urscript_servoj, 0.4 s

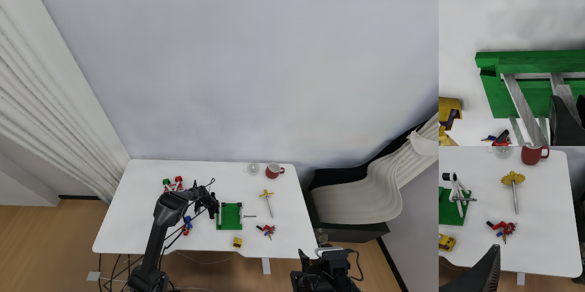R joints 4 2 -27 -1 71 0, 93 -302 346, 75 6 -66, 9 -100 2, 100. L joints -23 135 -77 -43 33 -79, 353 53 69, -2 -42 -91, 100 -1 -2, 13. Camera -63 62 1103, 66 -1 -75, 1 -100 2
servoj([0.0696, 0.0305, -0.4778, -0.0169, 1.2336, -0.0009]) # right
rq_move(0) # right
servoj([-0.3944, 2.3506, -1.3375, -0.7428, 0.5832, -1.3732]) # left
rq_move(221) # left

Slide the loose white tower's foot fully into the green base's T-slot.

servoj([-0.3929, 2.3509, -1.3404, -0.7413, 0.5871, -1.3770]) # left
rq_move(194) # left
